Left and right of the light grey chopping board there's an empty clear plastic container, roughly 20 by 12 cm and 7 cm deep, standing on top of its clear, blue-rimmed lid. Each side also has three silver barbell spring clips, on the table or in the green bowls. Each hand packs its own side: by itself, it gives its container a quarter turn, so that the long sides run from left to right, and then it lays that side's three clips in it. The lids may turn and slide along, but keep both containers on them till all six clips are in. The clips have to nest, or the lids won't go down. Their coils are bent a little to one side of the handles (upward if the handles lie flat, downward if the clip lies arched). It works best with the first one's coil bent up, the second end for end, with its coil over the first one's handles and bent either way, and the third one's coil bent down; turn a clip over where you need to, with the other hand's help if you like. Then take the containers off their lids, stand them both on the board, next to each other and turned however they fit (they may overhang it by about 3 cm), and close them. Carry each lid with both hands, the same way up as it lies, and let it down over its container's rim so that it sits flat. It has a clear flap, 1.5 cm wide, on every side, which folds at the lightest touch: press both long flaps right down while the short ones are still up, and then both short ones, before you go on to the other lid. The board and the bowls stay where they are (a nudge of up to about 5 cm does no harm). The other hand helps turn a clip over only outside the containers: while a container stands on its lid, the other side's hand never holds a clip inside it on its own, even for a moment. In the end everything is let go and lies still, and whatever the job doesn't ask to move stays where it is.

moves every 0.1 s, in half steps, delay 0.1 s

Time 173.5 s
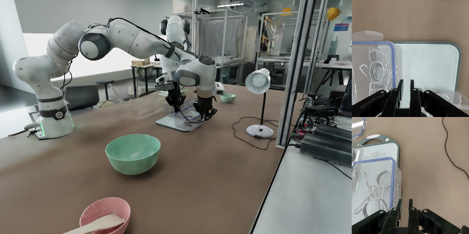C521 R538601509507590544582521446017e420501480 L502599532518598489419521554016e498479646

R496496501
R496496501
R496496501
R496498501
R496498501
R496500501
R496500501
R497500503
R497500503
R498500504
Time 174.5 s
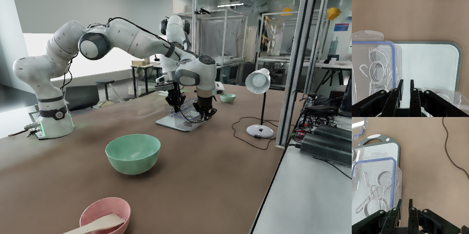C521 R538600509506589544582521446017e420501480 L502599532518598489419521554016e498479646

R498500504
R498500504
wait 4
R498500501500500500483
R498500501500500500483
R498502501500500500485
R502500496
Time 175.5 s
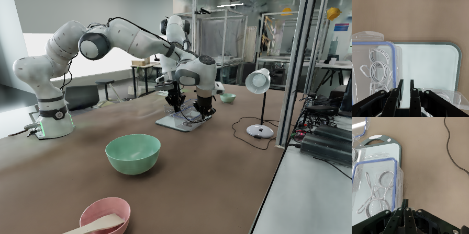C521 R537600510505589545582522447000e420501480 L502598532518598488419521554016e498479646

R504500492 L501506502
R504500492 L500506503
R505500493 L500506503
R505500496 L500506503
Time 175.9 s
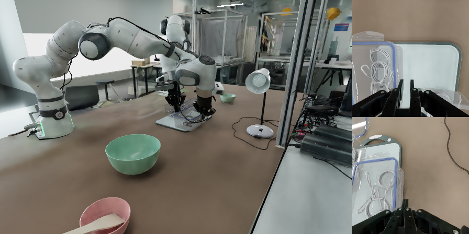C521 R537600510505589545582522447000e420501480 L502598532518598488419521554016e498479646

R503500497 L500506503
L498504501
L500502500500500500483
L500500500498500501483
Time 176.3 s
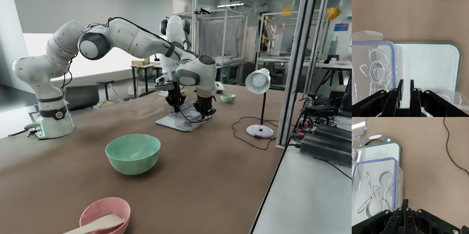C521 R537600509506589545582522446000e420501480 L502599532518598489419521554016e498480646

L500500500498500501484
hold
hold
hold
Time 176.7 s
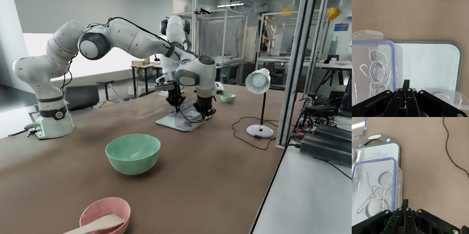C521 R537600509506589545581521446000e419501480 L503599532518598489419521554000e498480646

hold
hold
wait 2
R503500500 L495500504
R506500498 L494500505
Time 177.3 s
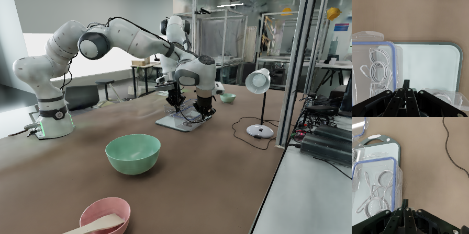C521 R537600509506589544581521446000e419500480 L503599532518598488419521554000e498480646

R507498486497500503500 L483496511
R509496477494502502500 L473494515500504500500
R498478457495502504500 L470466517
R484460443 L471436519
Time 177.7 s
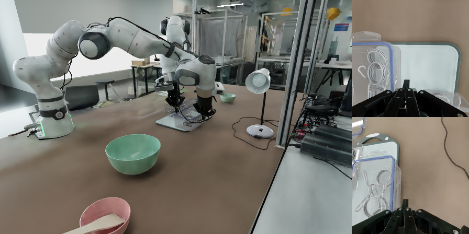C521 R538600507507590543581520445000e419500480 L500600532517598488419521555000e498479646

R469446435497502505500 L489416527498494501500
R457436429499504506500 L505406537500484503500
R442444439499524514514 L537424563497460513514
R431454451498546523500 L560446581495440519505
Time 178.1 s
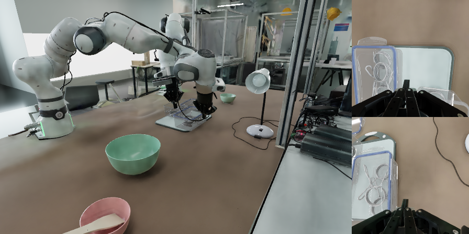C521 R535592497507591541579520442002e416494478 L500589532516598485416522549000e499474651

R422466466494568531507 L581466594493426526509
R421474477491582533495 L589476597492420528500
R422478484491590533500 L588478599492416530507
R423480486490594532505 L582476595492416530500
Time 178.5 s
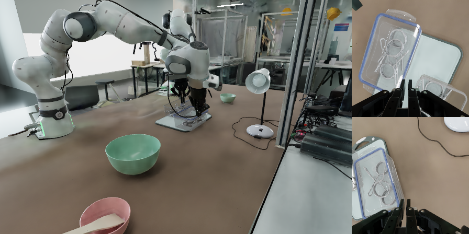C521 R526588491507593535548528417009e409483479 L514587543510599487401511512009e502467658

R424482496490596529508 L576476585493412532506
R423484502491596526508 L574474573493410532500
R424492522494596524500 L566480539497406534500
R424498537494596521500 L562484508498404535500
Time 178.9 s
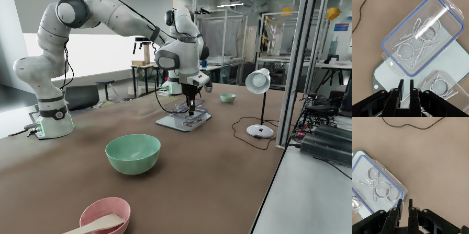C521 R516586489509596527499527404017e402472485 L528585553501599486406496467015e507463664

R426502546494590518500 L551490480500408534500
R432504549494584515500 L546494464503410534500
R445514541496564511500 L532508457504430530500
R460522531496548508500 L522524455505446525500
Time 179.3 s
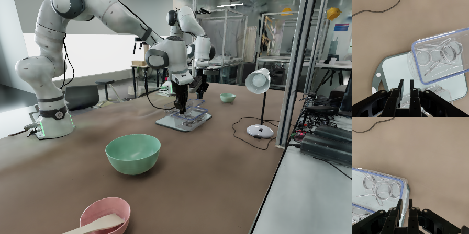C521 R507586495511597520455523413017e395466491 L537584553494598483432483428015e510464664

R477530516497528505500 L508536462504470517500
R491534508498514504500 L497540471503484513500
R501526504498506501500 L491526476502494509500
R507516505 L490510479501496507500
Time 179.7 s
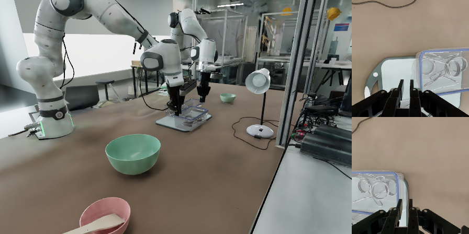C521 R502590496511598517446521419017e393464493 L539590551491598484443482420015e512467660

R512510508 L492498478499498506500
R512508511 L492494478498498507500
R512508511 L492494481498498507500
R512508511 L490496482499498506500
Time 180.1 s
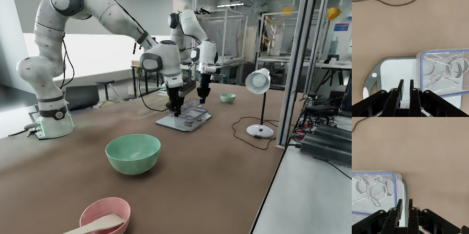C521 R502591496512598517445521419017e393464494 L539590550490598483444481420015e512468659

R512508511 L493498485
R512506508 L492500491
R511504507 L492500494
R511502501 L495500497
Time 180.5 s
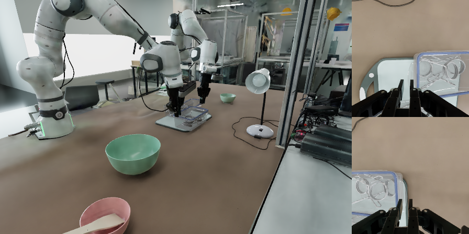C521 R503591497512598517445521419017e394464494 L539590548489598483445480419015e512469658

R509500498 L496500501
R505500496
hold
L503498503
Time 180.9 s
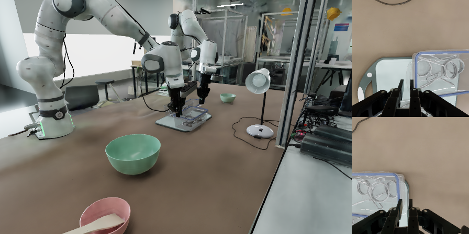C521 R504592498512598517445521419017e395465494 L538590548488598484445480419015e512469658

R497498497 L503498503
R497498497 L503500503
R496498498 L503498503
R496498498
R495498497
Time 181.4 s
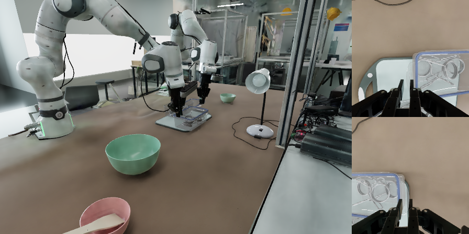C521 R504592497512598517445521419017e395465494 L539590548488598484444480420015e512469658

R496498498
R496498498
R496498501
hold
hold
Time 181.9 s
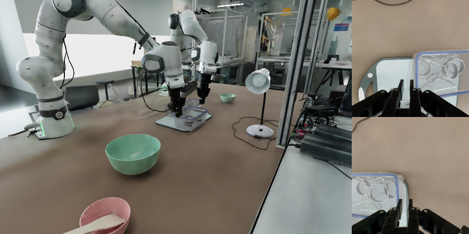C521 R504592497512598517445521419017e395465494 L539590548488598484444480420015e512469658

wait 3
R500508497 L501510502
R499518496 L504520502
R499518496 L504520502
R499526496 L506530501
R500530497 L504534499
R500534497 L506536498
R503532497 L506534495
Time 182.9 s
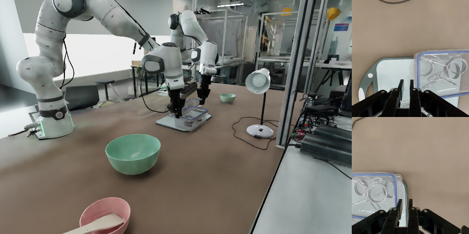C521 R503594497510598517444520419017e396466493 L539593549488598485444480419015e512470657

R504530499 L506532492
R508530501 L505530488
R508530504 L503530487
R510526502 L503526487
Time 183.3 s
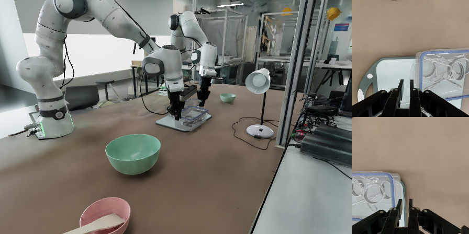C521 R503596497510598517444520419017e397467493 L539595549488598485444481419015e512471656

R510522502 L503522487
R508516501 L503516487
R510514499 L503514487
R510512499 L501512489
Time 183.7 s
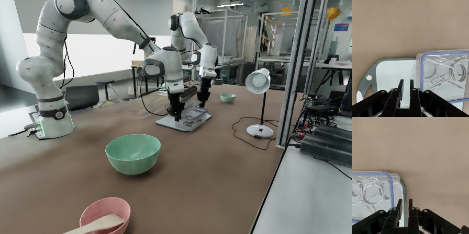C521 R503597497510598517444520419017e398467493 L539597548488598485444481419015e513472655

R507512499 L498510491
R504510502 L498504494
R501506502
L503496497
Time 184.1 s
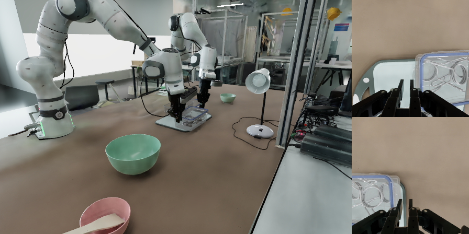C521 R504599497511598516444520419017e398468493 L539599548489598484444480420015e513472654

R500498503 L503496497
R500496503 L504496499
R500496503
R500496503
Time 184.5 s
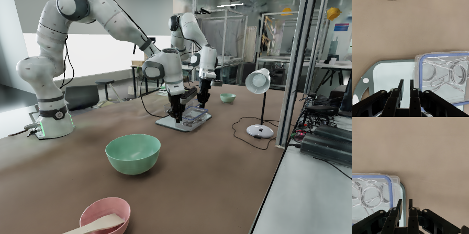C521 R504599497511598517445520419017e399468493 L539598547489598483444480420015e513472654

R498496501
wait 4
R500498503 L497502500
R501500504 L496502498
R504502507 L495504497
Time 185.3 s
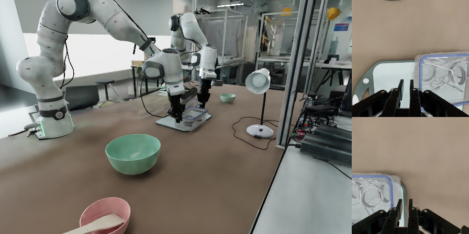C521 R504599497512598517445521419017e399468493 L539598547488598483444480420015e513473654

R504504507 L495506494
R506504508 L495508494
R508506506 L495508491
R508506506 L495508491
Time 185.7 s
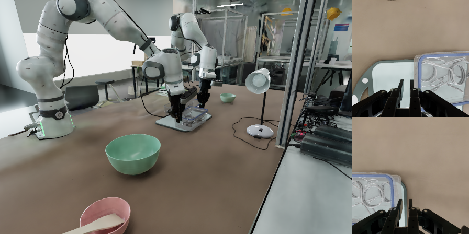C521 R504599498512598517445521419017e399468494 L539598547488598483444480420015e513473654

R508506506 L494506492
R508506506 L494506492
R508506506 L494506492
R508506506 L494506492
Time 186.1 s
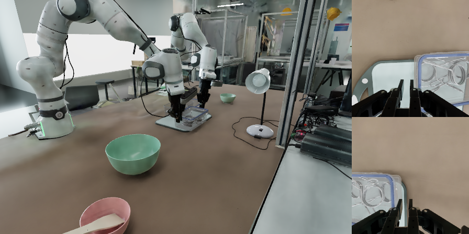C521 R504599498512598517445521419017e399468494 L539598547488598483444480420015e513473654

R508506506 L494506492
R508506506 L494504492
R508506506 L495504494
R508506506 L495504494
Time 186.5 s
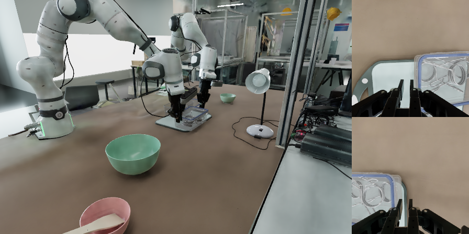C521 R504599498511598517445521419017e399468494 L539598547488598484444480420015e513473654

R508506506 L495504494
R508504506 L495504494
R508504506 L495504494
R506502508 L495504494
R506502508 L495504494
R506502508 L495504494
R503502503 L497504497
R500502497 L501504502
L501504502
hold
R499502496500500500483 L501502502499500498484
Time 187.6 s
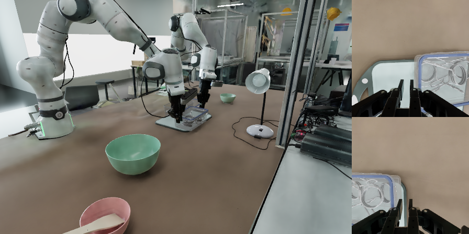C521 R504600498511598517445520419017e399469494 L539599547488598484444480420015e513473654

R499502496500500500483 L501502502499500498484
R498500494500500500485 L503500503499500498485
R494500490 L509498505
R491496486 L518490519
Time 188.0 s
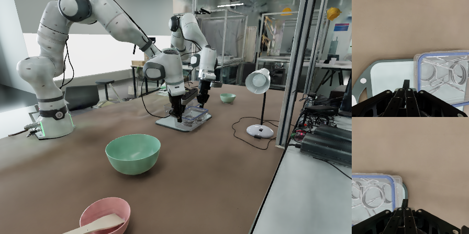C521 R505601498512598517446521419000e400469494 L538600547488598484444480420000e513473654

R491494486 L527482529
R482486476 L528454534
R475480464 L528428537
R472450461 L520404546499504498500
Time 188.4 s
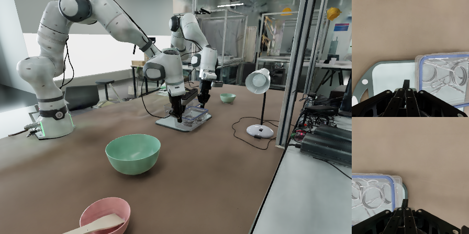C521 R505601498512598517445521419000e399469494 L540598547488598483444479419000e514472655

R469422460 L513392559500510497500
R476398481501498502514 L509412602502526493514
R480384501501498504513 L510436643504540489511
R490406522501498504534 L511464681506552485520
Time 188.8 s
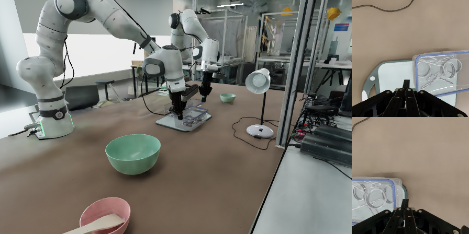C521 R506592496513598518445522419014e396466494 L541586551488598482437478426012e513466662

R500436534498498504522 L511478700504558483508
R506468547497494505540 L508484707504560483518
R509490558494490505530 L506484704502562483510
R513498581491476502530 L505484702502562483519
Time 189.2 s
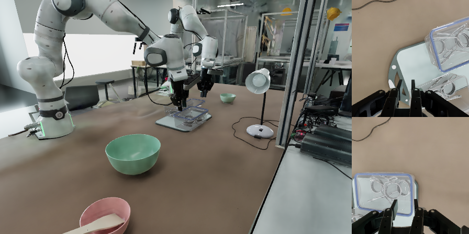C521 R509583505514597520447524419051e394465496 L543585573489599488417484447029e510458675

R517502598489462499517 L502482699500564482511
R514502613487448497519 L502482696500564482520
R512500618486438493507 L501484695502564483510
R510500614485432492508 L501484695500564484519
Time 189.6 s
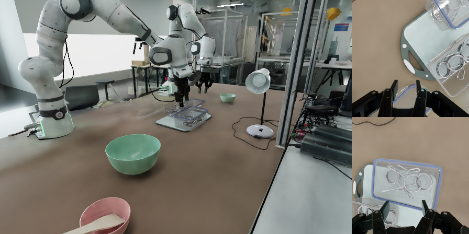C521 R512584523513597520462524411071e396467500 L544585593491599491404489473044e507452687

R507498609485430492500 L503484693501562486510
R508498606484428490500 L503486693501562486519
R509498604484426490500 L501486692501562486510
R509498604484426490500 L497486690500564487519
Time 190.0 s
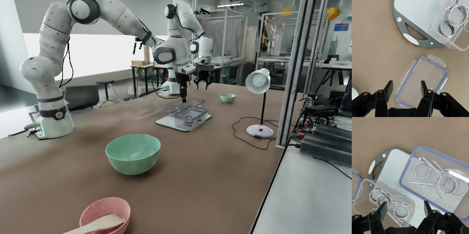C521 R513584548513597520500521402076e400471506 L546585619495600496400495508068e501448705

R510498606484426490500 L494486690501564489510
R513500606484426490506 L490498681501562492517
R513500606484426490506 L485510672502558493508
R516500607484426490508 L483548632501542494509
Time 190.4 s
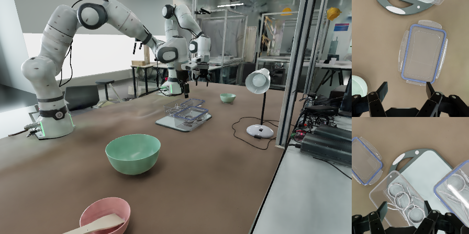C521 R514584567512597521531517406079e403475512 L548585639498600499406498535082e496448718

R519500607484426487500 L480582595499528496500
R522498607484426487500 L479602556497516497500
R524498607484426487500 L483612535500510497500
R526506603484430487500 L488602526502508499500
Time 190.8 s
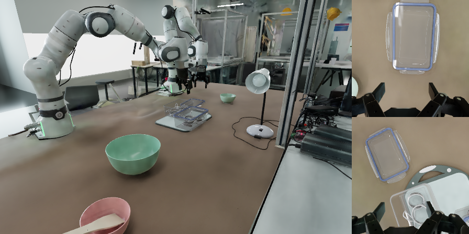C521 R514584590510597521566509426084e408484520 L547595651500600497412501547087e496449720

R530516598486434486500 L492588522504506499500
R530554564487450490500 L493560519503504500500
R527586532488464492500 L492536515
R527606498491480495500 L493514511
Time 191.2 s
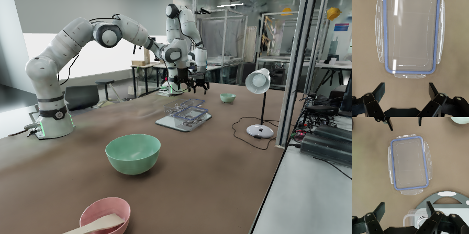C521 R514588606509597521583504444084e411494527 L547605652500600499412501548087e503448710

R526608478491488495500e531572500 L494502508
R528584471492492494500 L494500508
R522558474493494495500 L491500508
R520524478495496497500 L491500508
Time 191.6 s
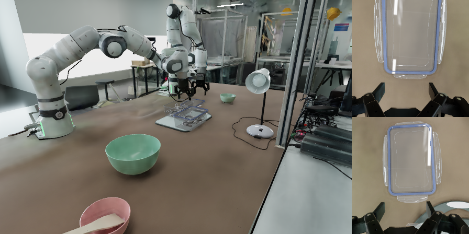C521 R515607607509598520586503449084e415505529 L547606653500600499413500548087e504448707

R519500476495496497500 L491500508
R518486477496496495500 L491500508
R516482476495496497500 L491500508
R514484476495494497500 L493498504
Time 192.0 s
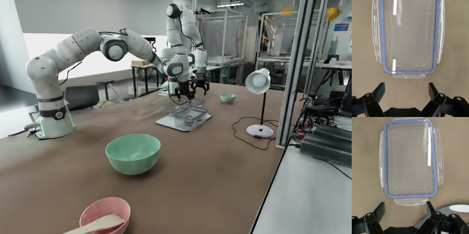C521 R516609608509598520586503448084e416508529 L547607653500600499413500549087e505448708

R512486474495494497500 L496496501
R509490477496496498500 L499494498
R503494482 L499494498
R498496488 L499494498
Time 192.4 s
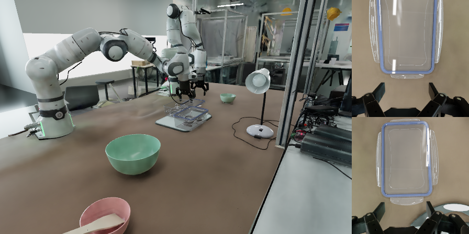C521 R518607605511598519586501449084e416508528 L546607654500600499413500550087e505448708

R493496495 L500494500
R492496499 L498496501
R493496501 L497498503
R494498499 L497500505
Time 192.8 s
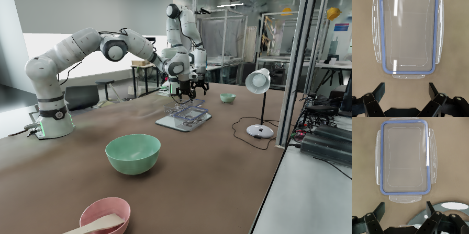C521 R518607605510598519587501450084e416508528 L546606653500600498413501550087e504448709

R496500498 L497502505
R496502498 L497504505
R496502498 L498502504
R496502498 L498502504
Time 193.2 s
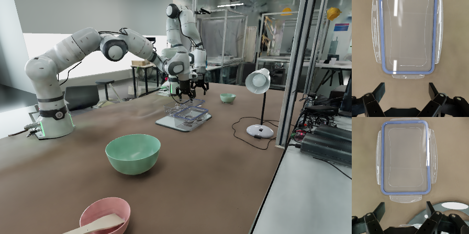C521 R518607605510598519587501450084e416507528 L546606653500600498413501550087e504448709

hold
hold
hold
R504500499 L504498499
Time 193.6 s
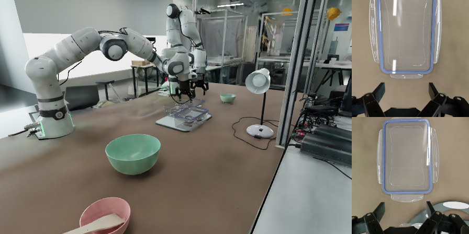C521 R517607605509598518587501451084e416507528 L545606654500600499413500550087e504448709

R504500499 L506498498
R504502502 L506498498
L506498498
R503500503 L506498498
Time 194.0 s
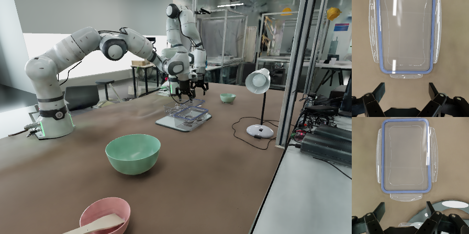C521 R517607604510598518587500451084e416507528 L545606654500600499413500549087e504448709

R503500503 L506498498
L506498498
L505498496
L505498496
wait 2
